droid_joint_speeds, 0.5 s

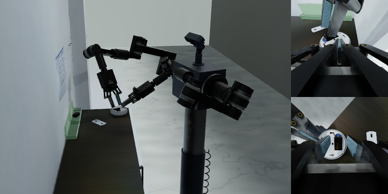R joints 16 84 -29 125 102 -82, 539 -98 70, -17 44 -88, 92 38 1, 43. L joints -28 112 -75 120 -85 90, 485 -118 52, 83 -15 -53, -18 -98 0, 0. Torso joints 324. Base. Head 0 40. Camera 1129 1671 793, -38 -86 -34, -92 40 0

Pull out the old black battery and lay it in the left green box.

[-0.02, -0.03, -0.05, -0.01, -0.03, 0.01, 0.50, 0.00, 0.00, 0.00, 0.00, 0.00, 0.00, 1.00, 0.000, 0.000, 0.000, 0.000, 0.00, 0.00]
